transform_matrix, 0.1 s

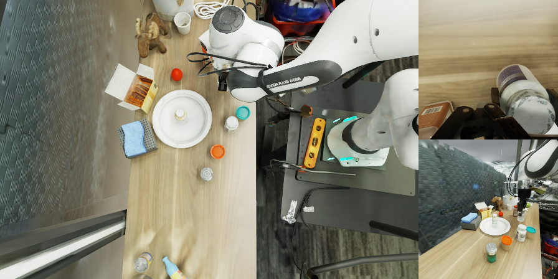R 494 -99 94, -3 -2 -100, -5 100 -1, 47. Camera 473 254 932, 4 -17 -99, -98 -18 -1
matrix: -0.998 -0.050 -0.030 0.494 -0.050 0.999 -0.016 -0.099 0.031 -0.014 -0.999 0.094; gripper: 0.047

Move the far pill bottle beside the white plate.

matrix: -0.998 -0.061 0.003 0.490 -0.061 0.998 0.007 -0.116 -0.004 0.007 -1.000 0.079; gripper: 0.007
